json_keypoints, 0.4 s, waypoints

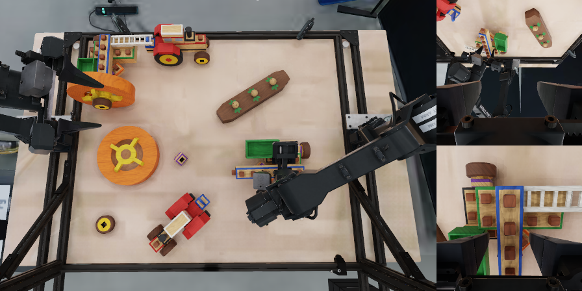R -103 -197 80, 32 -7 -94, -95 -2 -32, 54. L -7 201 362, 2 -77 -64, 100 2 1, 71. Camera -172 -22 805, 20 0 -98, -1 -100 0
{"right": {"points": [-141.1, -187.7, 193.7, -67.4, -195.9, 92.3, -138.0, -197.2, 68.4]}, "left": {"points": [-9.0, 293.0, 439.3, 38.7, 202.1, 362.4, -52.0, 200.2, 361.9]}}

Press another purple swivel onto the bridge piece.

{"right": {"points": [-143.1, -187.4, 194.0, -68.0, -188.4, 93.1, -139.5, -189.6, 68.3]}, "left": {"points": [-8.8, 293.0, 439.4, 39.5, 202.1, 362.3, -52.8, 200.3, 361.9]}}
